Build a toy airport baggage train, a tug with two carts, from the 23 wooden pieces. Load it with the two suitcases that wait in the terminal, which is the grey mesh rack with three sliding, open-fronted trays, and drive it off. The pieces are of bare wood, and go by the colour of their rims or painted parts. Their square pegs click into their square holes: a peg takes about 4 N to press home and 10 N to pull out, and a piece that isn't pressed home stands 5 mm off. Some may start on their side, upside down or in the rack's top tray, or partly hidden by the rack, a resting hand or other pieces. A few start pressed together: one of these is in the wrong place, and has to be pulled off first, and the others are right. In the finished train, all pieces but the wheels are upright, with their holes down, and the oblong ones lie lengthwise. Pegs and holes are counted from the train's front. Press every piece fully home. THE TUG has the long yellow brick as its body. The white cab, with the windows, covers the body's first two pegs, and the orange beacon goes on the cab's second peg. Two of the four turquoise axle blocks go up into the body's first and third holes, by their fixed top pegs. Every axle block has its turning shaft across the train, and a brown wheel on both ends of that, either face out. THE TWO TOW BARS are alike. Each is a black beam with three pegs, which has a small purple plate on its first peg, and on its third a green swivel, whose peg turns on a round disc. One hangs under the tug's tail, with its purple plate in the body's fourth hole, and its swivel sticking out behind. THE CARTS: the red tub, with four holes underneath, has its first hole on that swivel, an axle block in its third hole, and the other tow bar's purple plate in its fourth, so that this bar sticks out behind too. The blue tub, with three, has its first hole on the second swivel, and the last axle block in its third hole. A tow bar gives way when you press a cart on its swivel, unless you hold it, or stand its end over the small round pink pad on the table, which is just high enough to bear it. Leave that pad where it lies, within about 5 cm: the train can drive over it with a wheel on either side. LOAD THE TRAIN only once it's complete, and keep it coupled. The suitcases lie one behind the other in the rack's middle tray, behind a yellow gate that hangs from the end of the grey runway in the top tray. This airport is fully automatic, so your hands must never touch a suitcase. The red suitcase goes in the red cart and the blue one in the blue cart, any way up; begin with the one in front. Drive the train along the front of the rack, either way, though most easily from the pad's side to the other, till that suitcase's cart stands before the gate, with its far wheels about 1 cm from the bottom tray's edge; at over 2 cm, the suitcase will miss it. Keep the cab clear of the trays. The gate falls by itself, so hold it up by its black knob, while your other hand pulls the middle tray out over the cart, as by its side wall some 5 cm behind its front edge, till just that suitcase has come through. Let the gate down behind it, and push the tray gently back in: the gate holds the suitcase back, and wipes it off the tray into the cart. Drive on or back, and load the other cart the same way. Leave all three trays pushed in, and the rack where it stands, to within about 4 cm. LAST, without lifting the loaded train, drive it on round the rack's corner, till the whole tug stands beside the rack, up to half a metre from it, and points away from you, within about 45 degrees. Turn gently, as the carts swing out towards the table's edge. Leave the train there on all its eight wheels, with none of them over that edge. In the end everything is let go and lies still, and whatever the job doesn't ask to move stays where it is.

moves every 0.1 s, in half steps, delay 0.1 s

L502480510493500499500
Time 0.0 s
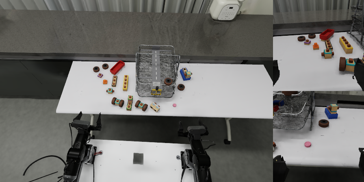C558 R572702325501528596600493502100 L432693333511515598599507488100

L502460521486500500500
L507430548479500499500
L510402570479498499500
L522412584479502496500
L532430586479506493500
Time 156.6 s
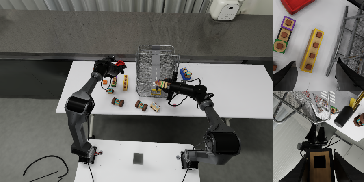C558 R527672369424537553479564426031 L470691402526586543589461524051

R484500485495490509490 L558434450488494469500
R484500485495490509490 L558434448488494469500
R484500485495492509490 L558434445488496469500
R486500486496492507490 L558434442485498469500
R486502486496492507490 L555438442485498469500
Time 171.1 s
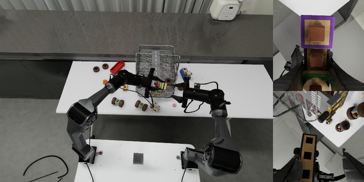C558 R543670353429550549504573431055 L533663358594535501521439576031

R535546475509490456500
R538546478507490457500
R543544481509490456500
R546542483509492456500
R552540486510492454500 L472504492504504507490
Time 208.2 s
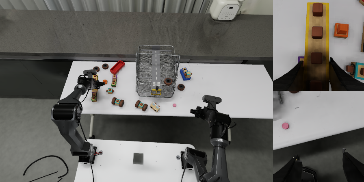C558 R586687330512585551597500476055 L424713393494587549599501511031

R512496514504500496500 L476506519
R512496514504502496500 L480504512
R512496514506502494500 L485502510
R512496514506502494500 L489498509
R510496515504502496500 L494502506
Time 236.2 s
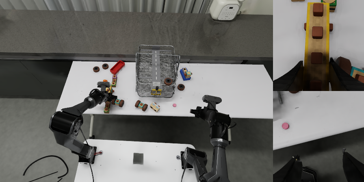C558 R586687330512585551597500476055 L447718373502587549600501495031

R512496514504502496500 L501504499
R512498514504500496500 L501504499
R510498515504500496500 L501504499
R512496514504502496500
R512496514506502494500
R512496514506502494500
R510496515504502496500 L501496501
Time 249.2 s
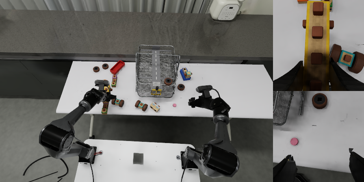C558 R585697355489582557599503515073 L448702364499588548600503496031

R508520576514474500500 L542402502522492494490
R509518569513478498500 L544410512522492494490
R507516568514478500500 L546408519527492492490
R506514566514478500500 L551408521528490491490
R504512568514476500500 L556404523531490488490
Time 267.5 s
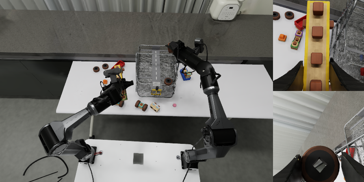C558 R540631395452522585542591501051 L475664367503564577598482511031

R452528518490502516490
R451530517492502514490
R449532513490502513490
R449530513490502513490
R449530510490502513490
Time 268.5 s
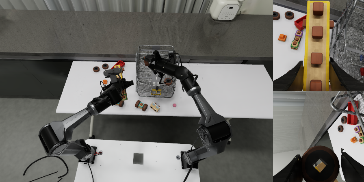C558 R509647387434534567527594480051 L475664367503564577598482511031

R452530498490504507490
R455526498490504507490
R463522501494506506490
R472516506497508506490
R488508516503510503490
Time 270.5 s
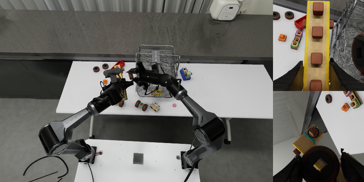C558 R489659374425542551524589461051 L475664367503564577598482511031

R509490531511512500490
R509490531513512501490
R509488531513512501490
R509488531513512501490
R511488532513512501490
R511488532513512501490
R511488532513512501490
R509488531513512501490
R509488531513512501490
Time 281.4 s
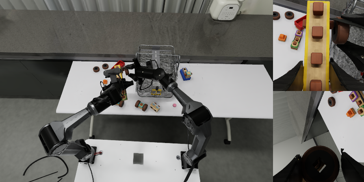C558 R482667388423540550521590461051 L475664367503564577598482512031

R509480514510508501490
R509480514510508501490
R510480515510508501490
R509480514509508503490
R509480514507508501490
R509480514507508501490
R509480514509508503490
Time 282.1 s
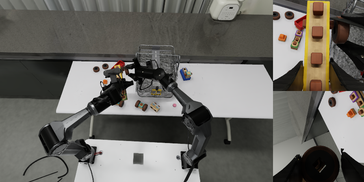C558 R483667388423539550520590461051 L475664367503564577598482512031

R509480514510506501490
R509480514510506501490
R509480514507508501490
R507482513507508501490
R507482513507508501490
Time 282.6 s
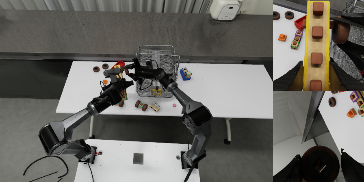C558 R482667388423539550520590461051 L475664367503564577598482512031

R509480514509506503490
R509480514509508503490
R509482514508508500490
R507482513508506500490
R509482514507508501490
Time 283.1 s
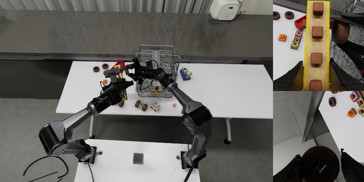C558 R482667388423539550520590461051 L475664367503564577598482512031

R509480514507508501490
R509480514507508501490
R509482514510508501490
R513476518511508503490
R519470524513510501490
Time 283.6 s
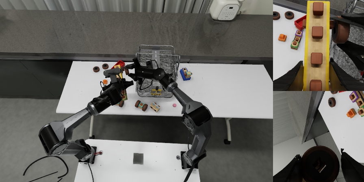C558 R483667388423539550520590461051 L475664367503564577598482512031

R520468525514512502490
R523464528514514502490
R520466525514514502490
R515468519514512502490
R512470517513510501490
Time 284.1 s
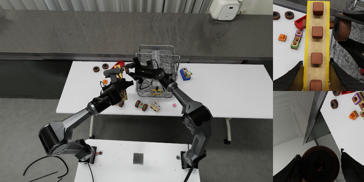C558 R483666390424538552519591462051 L475664367503564577598482512031

R509472514511508503490
R507472513510508501490
R510472512510508501490
R510472512510508501490
R510474512510508501490
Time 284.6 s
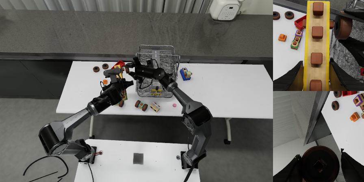C558 R483666390424538553519591463051 L475664367503564577598482512031

R510474512510508501490
R510474512510508501490
R510474512510508501490
R510474512510508501490
R512474514511508503490
R509476511509506503490
R507480507507504501490
R504482504504504501490
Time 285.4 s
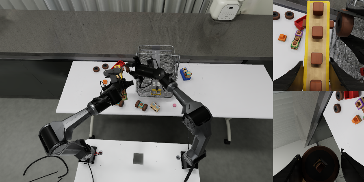C558 R484665391425537556519592465051 L475664367503564577598482512031

R504484504
R504484504
R506486503504502501490
R506486503504502501490
R506486503506502500490
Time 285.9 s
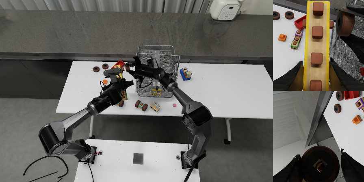C558 R484664392425536556518592464051 L475664367503564577598482512031

R503486503506502500490
R503486503
R504486501504502501490
R506486503504502501490
R506486503504502501490
R503486503
R503486503
R504486501
R507488498
R510490493501498501490
R505492491
R501494493
R500496497
R500498497
R500498497
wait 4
R503496500
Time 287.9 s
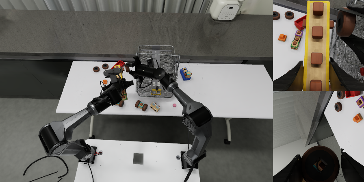C558 R484664390425536555518592465051 L475664367503564577598482512031

R501496501
R501496501
R501496501
R501496501
R501496501
R501496501
R501496501
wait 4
R503504500499498499490
R504510498496498499490
R504512496
R500512494
R497510494
R496508496
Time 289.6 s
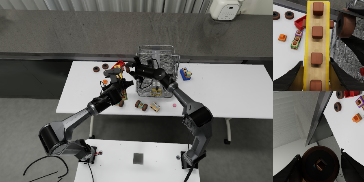C558 R484664390425536555518592465051 L475664367503564577598482512031

R493506496
R494506497
R496506499
R497506497
R499506499
R499506499
R499506499
R499506499
R499506499
R499506499
R499506499
R499506499
R499504499
R499506499
R499506499
R500504500
R500506500
R500504500
R499504499
R499504499
R499504499
R500504500
R500504500
R499504499
R499504499
R500504500
R499506501500498500490
R499508501501498499490
R494506500
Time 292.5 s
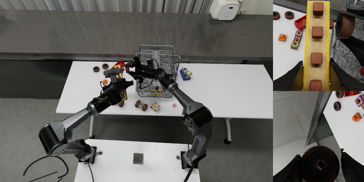C558 R483664390425536555518592464051 L475664367503564577598482512031

R491508497
R490508499
R489508500
R492508503
R496504504
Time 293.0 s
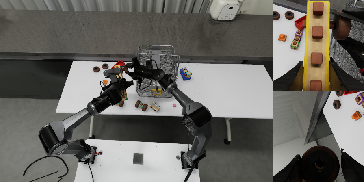C558 R482665389424537554519592465051 L475664367503564577598482512031

R497502506
R496500504
R496500504
R496500504
R496500504
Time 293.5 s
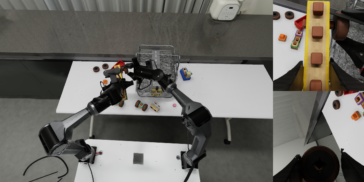C558 R482665389424537554519591464051 L475664367503564577598482512031

R496500504
hold
hold
hold
hold
hold
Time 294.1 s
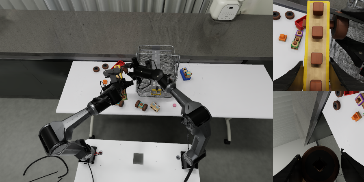C558 R481665390425537554519592464051 L474664367502564577598482512031

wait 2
R497500497
R494500497
R494500497
R493500496
R494500497
hold
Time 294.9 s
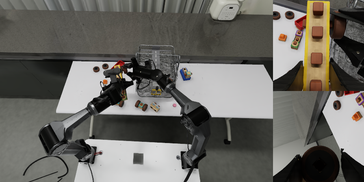C558 R480666390425537555519592464051 L475665367503564577598482512031

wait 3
R499500499
R496502499
R493502499
R490502499
R476512482496492499490 L528488499506512494490
R460522464490486499490 L559476499510522487490
R462522464490486499490 L557476499510522487490
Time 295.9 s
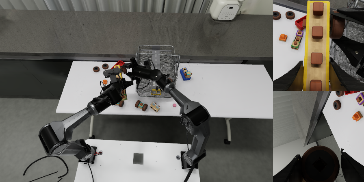C558 R479666390425537555519592465051 L474665367502564577598482512031

R467520468493488499490 L554478499510522487490
R465518467493486499490 L554478499510522490490
R465518467493486499490 L554478499510522490490
R465518467493486499490 L555476497508522488490
R465518467493486499490 L555476497508522488490
R465518467493486499490 L554476499510520490490
R467518468493486499490 L554476499511520488490
R467518468493488499490 L554476499510520487490
R475514477496490499490 L554476499510522490490
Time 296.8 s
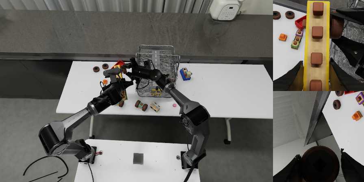C558 R479666390425537554519591464051 L474665367502564577598482512031

R491504492497496500490 L554476499510522490490
R499500499500500500490 L554476499510522490490
R497502497 L554476499510522490490
R496504496 L552478497510520490490
R494504494 L551478496508520491490
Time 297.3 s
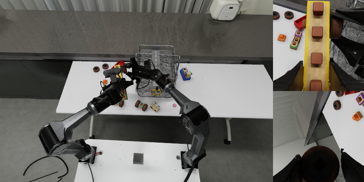C558 R479666390425537555519591464051 L475664367503564577597481512031

R494504494 L551478496508520491490
R494504494 L551478496508520491490
R494504494 L551478496508520491490
R494504494 L551478496508520491490
R494504494 L551478496508520491490
R493504493 L548480496508520491490
R491506495 L535486498506514494490
R491506495 L513496498501504499490
R491506495 L501500499500500500490
R491506495
R491506495
R491506495 L504498498
R490506493 L504498498
R493506493 L504498498
R494504494 L506498500
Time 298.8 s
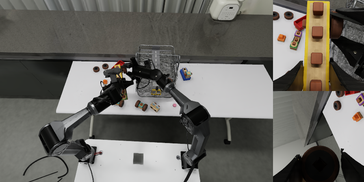C558 R480666390425537555519592465051 L475664367503564577598481512031

R494504494 L506498500
R494504494 L506498500
R494504494 L506498500
R494504494 L506498500
R494504494 L506498500
R494504494 L506498500
R496504496 L506498500
R496504496 L506498500
R496504496 L504498501
R500500500 L497500500499500501490
R503498503500500500490 L490502499499498504490
R506498506500502500490 L484504499499496504490
R509496508503504500490 L480506498497494506490
R512494511 L474508498496492507490
R514492514503506500490 L469510498496490507490
R517492514503506500490 L469510498496490507490
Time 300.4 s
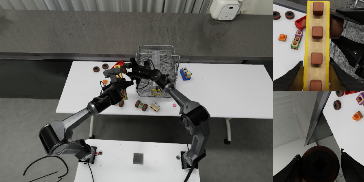C558 R479666390425537555519592464051 L475664367502564577598482512031

R517492514503506500490 L470510496496490507490
R516492515503506500490 L472510498496490507490
R516492515503506500490 L472510498496490507490
R517492514503506500490 L472510498496490507490
R519492515503506500490 L472508498496492507490
R519492515503506500490 L472508498497492506490
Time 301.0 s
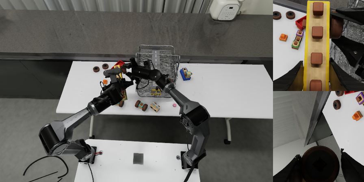C558 R479666390425537555519591464051 L474665367502564577598482513031

R519490515504506501490 L473510499496492507490
R519492515504506501490 L473508499497492506490
R519492515504506498490 L473508499497492506490
R519492515503506500490 L473508499497492506490
R519492515503506500490 L473508499497492506490
R519490515503506500490 L473508499497492506490
R519490515503506500490 L473508499496492504490
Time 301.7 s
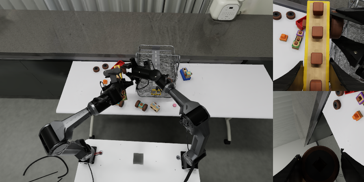C558 R479666390425537555519591464051 L474665367501564577598483513031

R519490515503506500490 L476506499496492504490
R519488515506506500490 L479504499497492503490
R519488515506506500490 L482504499497492503490
R520488516506504500490 L482504499497492503490
R520488516506504500490 L482504499497492503490
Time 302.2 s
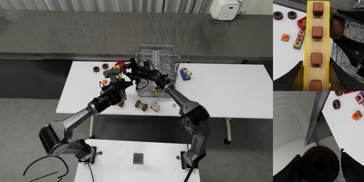C558 R479667390425537555519591464051 L473665367500565576598484513031

R520488516506506500490 L482504499499492501490
R522488515504506498490 L482504499499492501490
R522486515503506500490 L483504500499494501490
R522486515504506501490 L483502500499494501490
R522486515506506500490 L483502500499494501490
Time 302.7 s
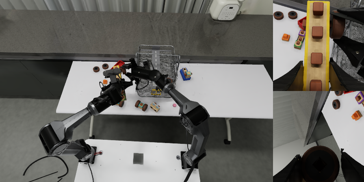C558 R478667390425537554519591464051 L473665367500565576598485513031

R522486515506506500490 L484502499499494501490
R522486515506506500490 L484502499499494501490
R523486516506506500490 L484502499499494501490
R523486516506506500490 L484502499499494501490
R506494503501500499490 L500498500501500499490
R493502493497496500490 L516494501503506497490
R487506488 L523492499504508496490
R484506482497492500490 L533486501507512493490
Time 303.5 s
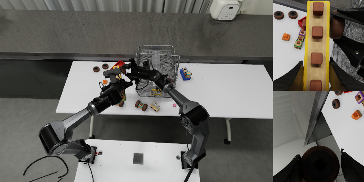C558 R478667390425537554519591463051 L473666367500565576598485514031

R480508478496490499490 L542482502507516490490
R482508478496490499490 L544482503508518491490
R480510475496490499490 L550478503510520490490
R478510471494488497490 L555476503511522488490
R475512468494486497490 L559474501511524488490
R474514467494486497490 L564474503511526486490
R474512470494486500490 L564474503512526487490
R475512471493486504490 L562474501512526487490
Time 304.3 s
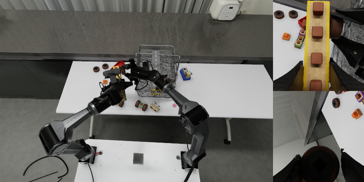C558 R477667389424537554518591463051 L473666367500565576598484514031

R477512469494484500490 L562474501512526487490
R478510471494482494490 L562474501512524487490
R479508469496486490490 L562472501511524486490
R478508468497492489490 L562472501512526487490
R479510469496492493490 L561472503511524488490
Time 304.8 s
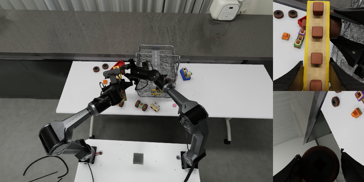C558 R477668389424538553520591463051 L473666367500565576598484514031

R479508469494492494490 L561470503512524487490
R479506469496490496490 L561470503512524487490
R479506469496490496490 L561470503512524487490
R478508471497488497490 L561470503512524487490
R478506471497488497490 L561470503512524487490
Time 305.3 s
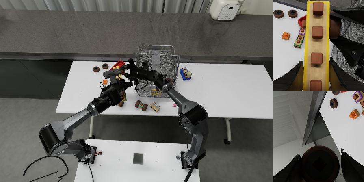C558 R477668389425539553520590462051 L473666366500565576598484514031

R479506469497488497490 L561470503512524487490
R479508469497488497490 L561470503512524487490
R484506479497492497490 L561470503512524487490
R494502492499496499490 L561470503511526488490
R499500499499500501490 L561470503511526488490
